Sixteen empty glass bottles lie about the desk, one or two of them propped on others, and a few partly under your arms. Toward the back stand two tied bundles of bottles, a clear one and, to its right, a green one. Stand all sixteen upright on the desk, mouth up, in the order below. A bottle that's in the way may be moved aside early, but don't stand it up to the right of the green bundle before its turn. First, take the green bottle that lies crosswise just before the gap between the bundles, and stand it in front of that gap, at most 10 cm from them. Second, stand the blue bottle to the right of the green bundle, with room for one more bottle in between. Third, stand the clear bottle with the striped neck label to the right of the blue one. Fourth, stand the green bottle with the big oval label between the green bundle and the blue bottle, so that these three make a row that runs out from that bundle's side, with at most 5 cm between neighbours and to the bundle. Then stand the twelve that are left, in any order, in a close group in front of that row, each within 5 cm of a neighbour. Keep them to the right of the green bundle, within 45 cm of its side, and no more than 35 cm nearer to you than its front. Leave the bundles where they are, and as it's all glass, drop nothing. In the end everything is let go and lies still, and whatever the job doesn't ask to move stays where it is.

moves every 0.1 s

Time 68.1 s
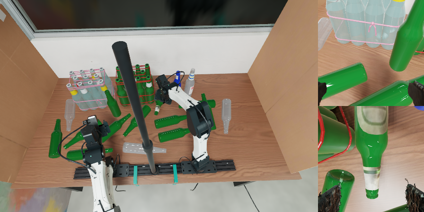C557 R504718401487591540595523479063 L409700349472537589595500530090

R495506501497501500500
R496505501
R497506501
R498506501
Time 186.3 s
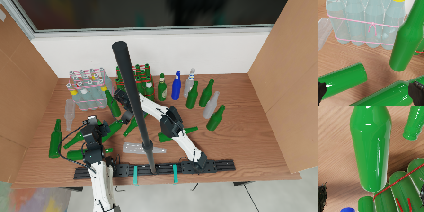C557 R465717384501597524417488555091 L410700349472537589595500530090

hold
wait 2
R505514503500500499500
R510528506499501498500
R515530503497501496500
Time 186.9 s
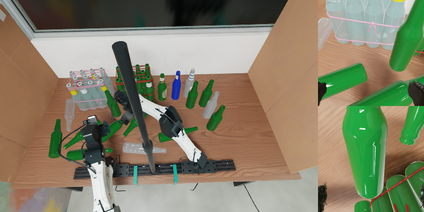C557 R463721385500597525417487554091 L410700349472537589595500530090

R516532502496501495500
R514537506497502497500
R515537505497502496500
R516540502496501495500
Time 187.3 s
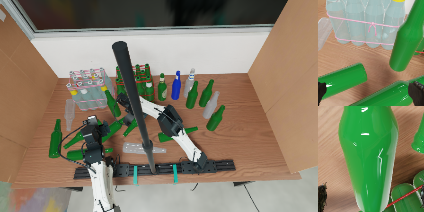C557 R465730387501597524417487555091 L410700349472537589595500530090

R514537502496501495500
R514535502497501496500
R514528501497501496500
R514524501497501496500
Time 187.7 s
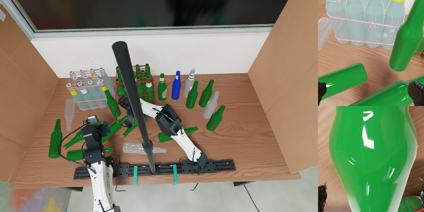C557 R465738388502597523417489554091 L410700349472537589595500530090

R512521502498501498500
R512521503
R513520500497501497500
R510516500498501497500
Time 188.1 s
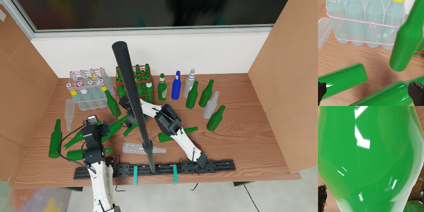C557 R465741390501597524417488554091 L410700349472537589595500530090

R506513499499500498500
R503510499499500499500
R502509499500500499500
R502509499
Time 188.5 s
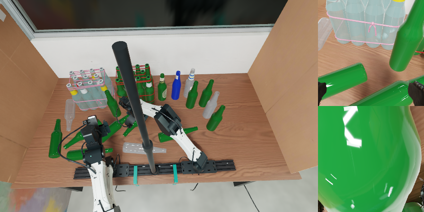C557 R464742390500597525417486554091 L410700349472537589595500530090

R504508499
R506507499
R505505499
R505505499
R505505499
R505505499
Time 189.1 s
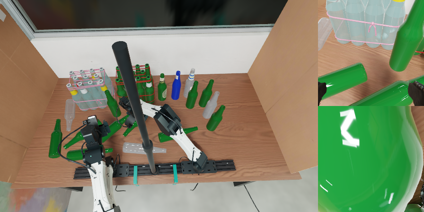C557 R464743390500597525417486554091 L410700349472537589595500530090

R505505499
R505504498
R504503499
R502502499
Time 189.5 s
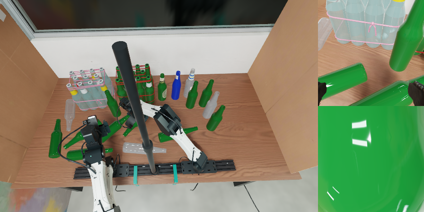C557 R465744390501597524417488554091 L410700349472537589595500530090

hold
hold
R501500501500500500460
R501500501500500500460
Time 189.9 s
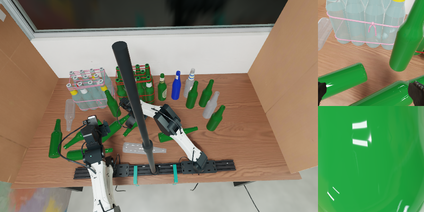C557 R465744390501597524417488554068 L410700349472537589595500530090

R500500500500500500460
R500500500500500501460
R500500500500500500460
R500500500500500500460
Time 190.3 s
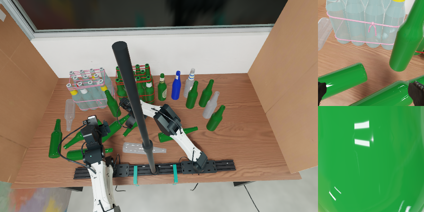C557 R465744390501597524417488554066 L410700349472537589595500530090

R500492498
R500484497
R500475496
R499466496
R498454498502502504490
R494442503506504509490
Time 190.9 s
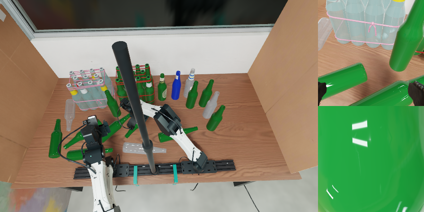C557 R469744386508598519417496555066 L410700349472537589595500530090

R494434509510510515490
R497427513513515519490
R499436511511512516490
R499452509508508512490
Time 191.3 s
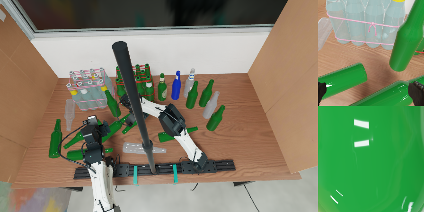C557 R469734387500597523422485561066 L410700349472537589595500530090

R499466507505505508490
R499472505504503506490
R498470506505502506490
R498470506505502506490
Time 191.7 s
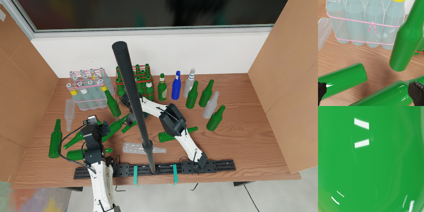C557 R469733387499597524425484564066 L410700349472537589595500530090

R498471506505502505490
R498475505504501504490
R498484504503500503490
R497492504
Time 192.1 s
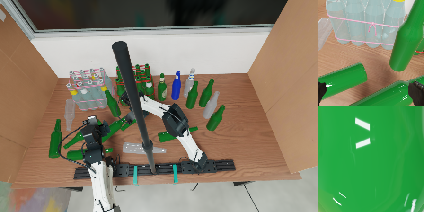C557 R469726388496596527426479564066 L410700349472537589595500530090

R498496503
R497497503
R497497503
R497497503
R498497502
R498497502
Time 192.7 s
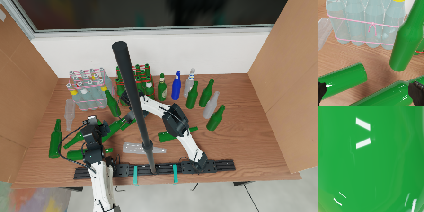C557 R469726388495596527426478564066 L410700349472537589595500530090

R499498501
hold
hold
hold
R506497503502505503490
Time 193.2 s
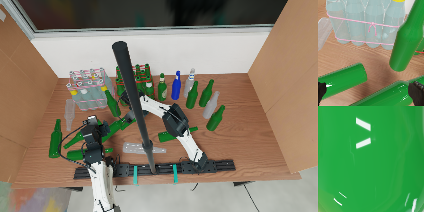C557 R468725389494596528427476564066 L410700349472537589595500530090

R511494507504511507490
R519494508505516511490
R527500505503520511490
R529506503501521511490
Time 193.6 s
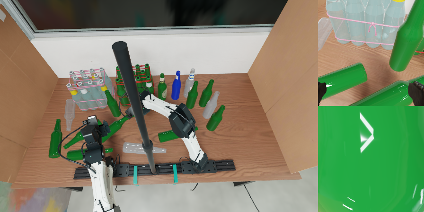C557 R472718394483590539442459570066 L410700349472537589595500530090

R527510502500522511490
R526510501501522512490
R526509501501522513490
R527508501501522513490
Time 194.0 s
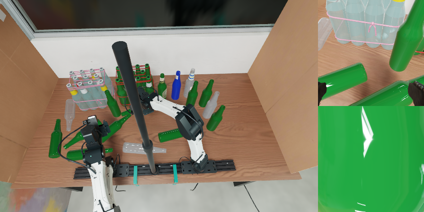C557 R478717396479585547462448577066 L410700349472537589595500530090

R527508502502522513490
R527509502502522513490
R527510501502521513490
R527511502502521514490
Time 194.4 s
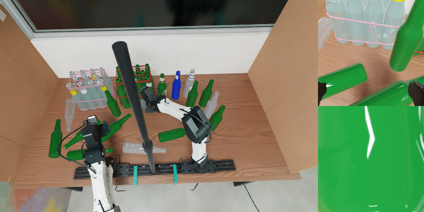C557 R486714400475576559492437577066 L410700349472537589595500530090

R528510502502521514490
R528510502502521514490
R528511502502521515490
R527511502502521515490
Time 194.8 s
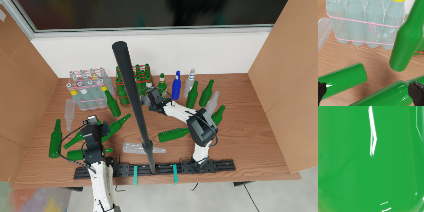C557 R493712402474568569515433572066 L410700349472537589595500530090

R528511502502521515490
R528511502502521516490
R528511502503521516490
R528511501503521516490
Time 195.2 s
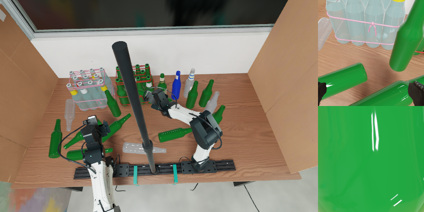C557 R501710405478557579544433560066 L410700349472537589595500530090

R529512501503521516490
R529512501503521517490
R530512502503521517490
R530512501503521517490
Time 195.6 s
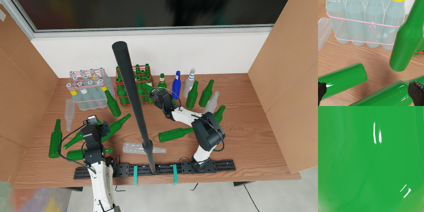C557 R508709407485547587567440544066 L410700349472537589595500530090

R530511501504521517490
R530512501504520517490
R530513501504520518490
R531514500504520518490
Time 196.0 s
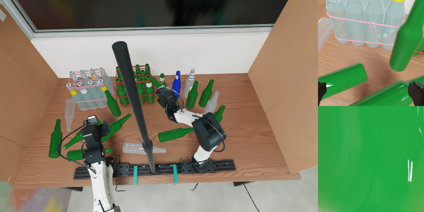C557 R514708409493538592582450527066 L410700349472537589595500530090

R531514500505520518490
R530515500505520518490
R530517499505520518490
R531521499504520517490
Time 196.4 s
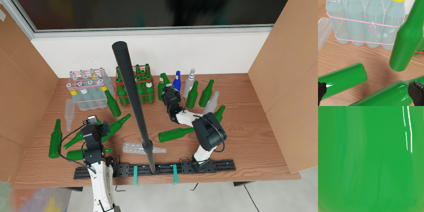C557 R522706411504527596594466506066 L410700349472537589595500530090

R531526499504520517490
R532533500503519517490
R532542500502519517490
R529556499500517514490
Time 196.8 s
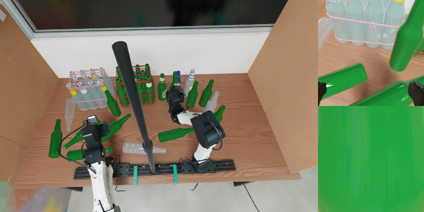C557 R530705414519517597598490482066 L410700349472537589595500530090

R525562497499514511490
R517558494496509507490
R512556492493505503490
R507549492494503501490
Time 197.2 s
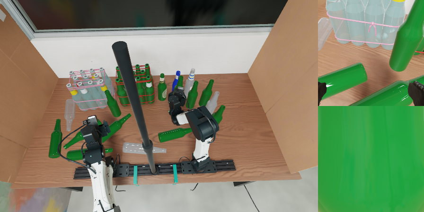C557 R534714415526515595596500474066 L410700349472537589595500530090

R505548493494502500490
R505549491492502498490
R505546490492501498490
R505542490493501498490
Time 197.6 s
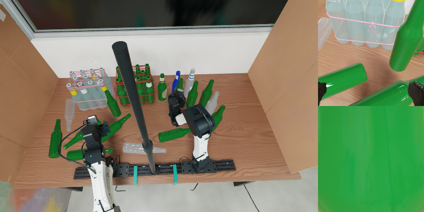C557 R534719416527515595596500473066 L410700349472537589595500530090

R504540490493501498490
R504541490493501498490
R504541489492500498490
R504539489492500498490
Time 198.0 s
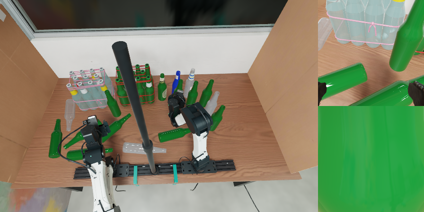C557 R534722416527515595596500473066 L410700349472537589595500530090

R504536489493500498490
R503533489493500498490
R504532489493500498490
R504532489492500498490
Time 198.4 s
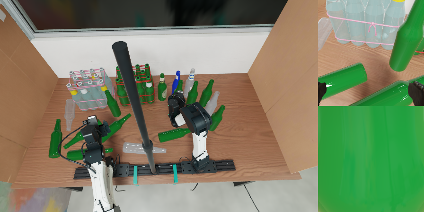C557 R534723416527515595596501473066 L410700349472537589595500530090

R504532489492500498490
R504532489493500498490
R503526491494500498490
R501514495497500499490
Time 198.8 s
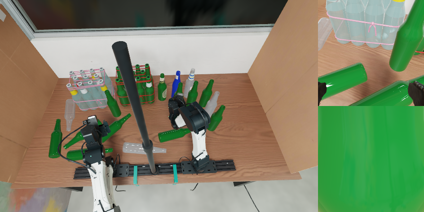C557 R535729414528519594596498472066 L410700349472537589595500530090

R500508497
R500508497
R500508497
R500508497
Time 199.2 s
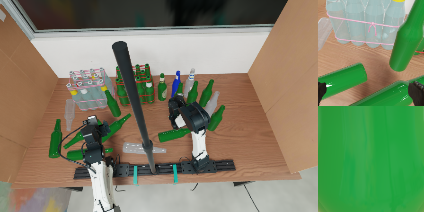C557 R535729414528518594596498472066 L410700349472537589595500530090

R500508498
R501507498
R501507498
R500507498
R500507498
R501507498
R501506498
R500506498
R500506498
R500506498
R500506498
R500506498
R500506498
R500506498
R500504499
R500503500
R500502500498500500526
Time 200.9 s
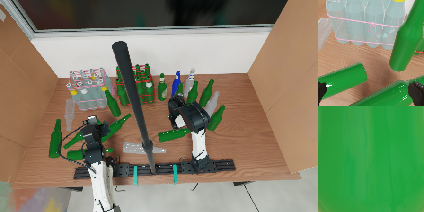C557 R535729414528518594596498472067 L410700349472537589595500530090

R499501500498500500526
R499500501499500500522
R497485505505500502500
R497481506506500502500
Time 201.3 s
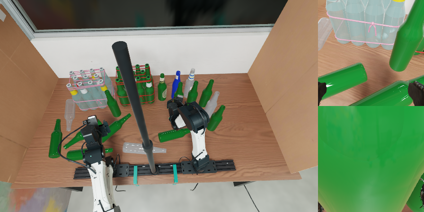C557 R536734412529524593596494472091 L410700349472537589595500530090

R497481506506499502500
R493472503507499503500 L491497501497499500500
R488463499508498503500 L482493503493498500500
R486458488508498503500 L472495505487498500500
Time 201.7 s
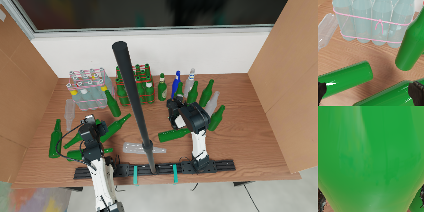C557 R534729412527521594596497473091 L405700349468542585594501535090

R486460477506499503500 L469498507483500500500
R489466469503500502500 L467502507482502499500
R491467467503501502500 L466503507482504499500
R498467467503502502500 L465501506484504499500
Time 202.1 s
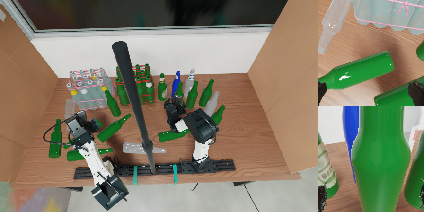C557 R530721402525521595597497475091 L393702349467562571592505538090

R505469466502503503500 L465500506485505499500
R514472466501504503500 L464500505486505499500
R518473467501505504500 L462502504486505499500
R524477470502506504500 L461501503486505500500
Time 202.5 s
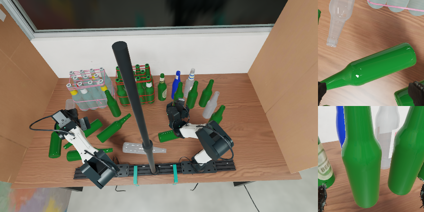C557 R534714391527524593596497473091 L380704350472577558593507536090

R528480473502506505500 L461502502486505499500
R531484473501506504500 L460502501486504499500
R531485474500506504500 L458503500486504499500
R532486474500506504500 L456504499486503500500
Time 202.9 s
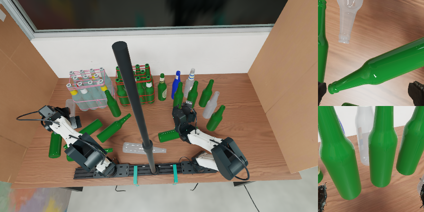C557 R544710381532527591594498467091 L367706351478587545594507532090

R531487474500505505500 L455505497486503500500
R531488474500504505500 L455506496486503500500
R529490475500503505500 L455507495486503500500
R528491476500503504500 L456508494485503499500
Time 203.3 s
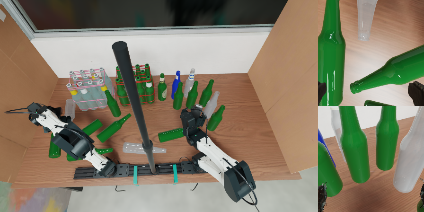C557 R554706373537530588592499461091 L356708350482593533595508529090

R527493476500503503500 L456510493484503499500
R527491477500503503500 L455512493484502499500
R527489477500503503500 L456513491484502498500
R526485479501503503500 L457514490484502498500
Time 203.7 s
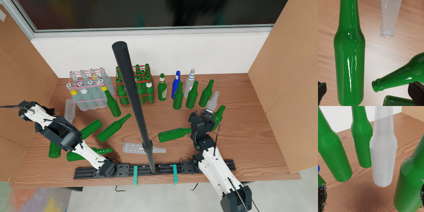C557 R567704363544533584588502453091 L341712349488598515596508525090

R524480480502502502500 L456515489484503499500
R524478481502502501500 L469511491489502500500
R524475481502501500500 L482506492494502501500
R524476481502501499500 L492500494497501501500
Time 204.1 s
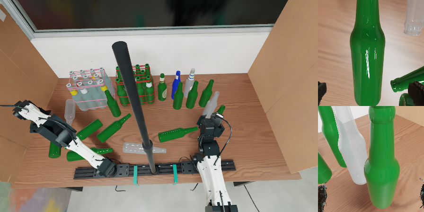C557 R579703354553536577582502443091 L333716348490599505597509522090

R523477482501501498500 L494498495
R510479491501497498500 L495500496
R508484493500496498500 L496501496
R509487493499497498500 L497502497
